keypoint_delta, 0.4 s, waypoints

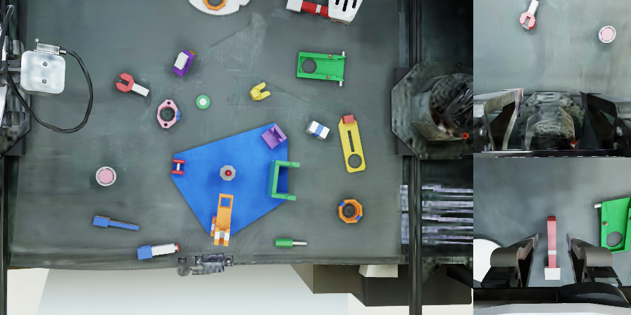R 254 788 330, 9 100 -3, -26 -1 -96, 39. L -290 608 117, 7 100 1, 0 1 -100, 63. Camera 852, 6 100 3, 100 -6 0

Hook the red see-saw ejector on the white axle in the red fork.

R500556500498500497500500505 L500500500500499500500500500
